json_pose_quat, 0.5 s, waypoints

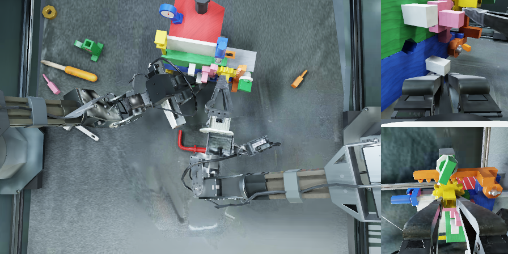R 137 -63 160, 98 -18 2, 2 2 -100, 15. L 157 -24 73, 35 -91 -23, -93 -36 0, 0. Camera 2 -2 719, 8 1 -100, -1 -100 -1
{"right": {"position": [0.137, -0.063, 0.160], "rotation": [0.462, -0.443, 0.544, -0.542], "gripper": 0.015}, "left": {"position": [0.157, -0.024, 0.073], "rotation": [0.350, 0.648, -0.442, 0.512], "gripper": 0.000}}

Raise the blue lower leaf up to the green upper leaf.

{"right": {"position": [0.139, -0.064, 0.160], "rotation": [0.462, -0.442, 0.545, -0.542], "gripper": 0.025}, "left": {"position": [0.157, -0.025, 0.073], "rotation": [0.352, 0.646, -0.445, 0.511]}}
